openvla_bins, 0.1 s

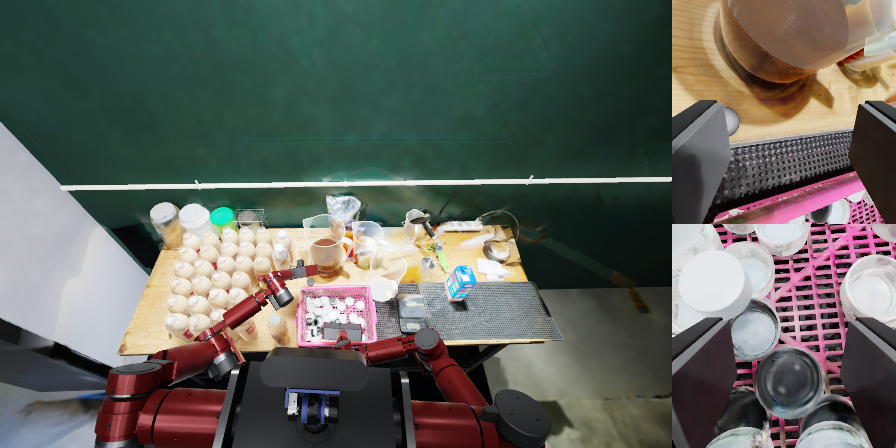R 25 423 1218, 1 9 100, 100 5 -1, 46. L -117 207 1273, 42 6 91, 89 -23 -40, 53. Camera 1269, 1 -64 -77

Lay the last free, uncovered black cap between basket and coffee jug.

128 129 130 128 128 128 148 133 127 107 137 148 124 182
